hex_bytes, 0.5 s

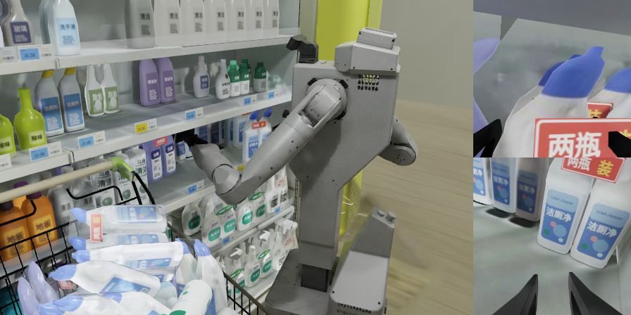R 183 604 2051, -92 18 36, 33 -18 93, 27. L -293 530 1906, -64 -33 69, 75 -9 65, 79. Camera 1031, 0 34 94, 100 0 0

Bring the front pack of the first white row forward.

800800800800800800B368DD8B45BC7E68047F2923
